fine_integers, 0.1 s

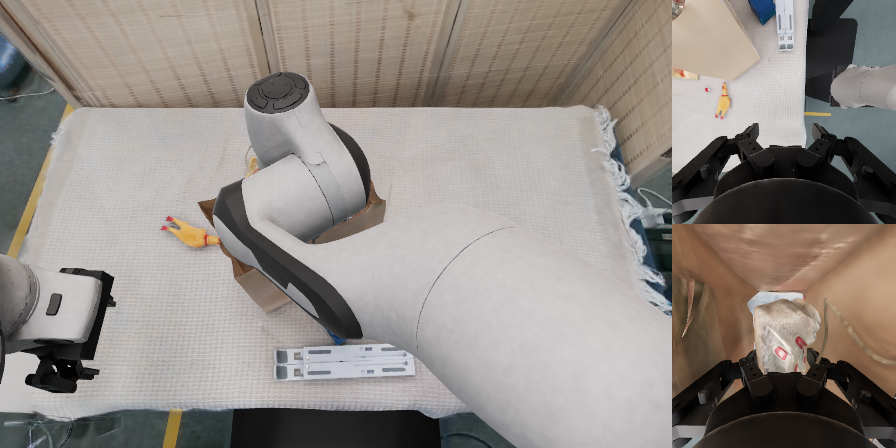R 507 65 195, -2 1 -100, -84 -55 2, 71. L 280 320 291, -4 -1 -100, -100 -2 4, 85. Camera 216 -14 871, 39 2 -92, 4 -100 -1
50740,6480,19532,27577,-14910,-386,7094,28002,32016,29088,22202,-21742,-255,8495

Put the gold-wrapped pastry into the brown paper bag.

51557,6916,18783,27512,-15195,-91,7100,27999,32009,29088,22199,-21740,-260,8494
